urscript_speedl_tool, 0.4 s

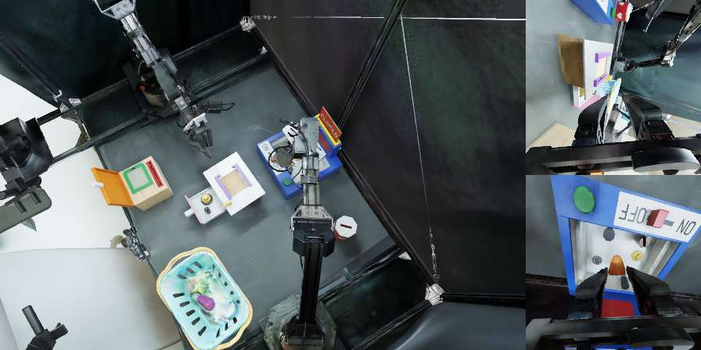R 135 1114 425, 0 100 -2, -68 1 74, 33. L -159 1026 386, 54 32 -78, 36 -92 -13, 25. Camera 1193, 0 95 30, 100 0 0

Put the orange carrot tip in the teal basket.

speedl(in_tool([0.117, -0.029, -0.084, 0.00, 0.00, 0.00]), a=5) # right
rq_move(144) # right
speedl(in_tool([-0.053, 0.018, 0.048, 0.34, 0.03, -0.27]), a=5) # left
rq_move(114) # left
